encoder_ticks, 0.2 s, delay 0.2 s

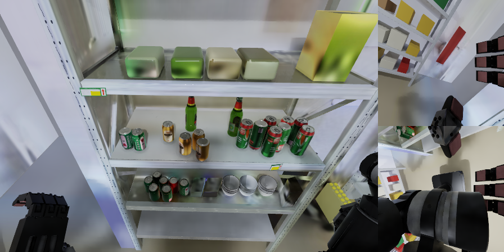R joints 134 -94 -76 -119 -89 137 0, 327 -475 77, 52 1 -85, -85 -3 -52, 81, tips -30 89 163, -6 173 197, -12 198 173, -6 218 145. L joints 83 57 149 121 87 -72 143, 382 467 69, 78 -4 -62, -47 -68 -56, 82, tips -27 -96 160, -5 -182 189, -11 -205 163, -11 -223 134. Torso joints 161. Base. Camera 105 0 685, 81 -1 -59, 0 -100 1
3572,978,1178,690,1034,3604,2044,81,-30,89,163,-6,173,197,-12,198,173,-6,218,145,2991,2694,3748,3425,3043,1229,3676,82,-27,-96,160,-5,-182,189,-11,-205,163,-11,-223,134,161,0,0,2048

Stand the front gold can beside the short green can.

3572,978,1178,690,1034,3604,2044,80,-30,89,163,-5,174,197,-12,198,173,-5,218,145,2991,2694,3748,3425,3043,1229,3676,82,-28,-96,160,-5,-182,189,-11,-205,164,-10,-223,134,161,19,3,2055
